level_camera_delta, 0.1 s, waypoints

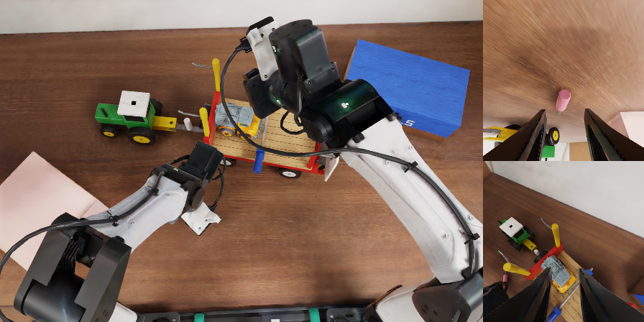R 26 586 383, -42 65 64, 84 1 54, 29. L -160 857 252, -36 89 28, -62 0 -79, 40. Camera 898, 0 93 36, 100 0 0

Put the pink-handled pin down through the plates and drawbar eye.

R500500500499499499501 L492513506500500500499
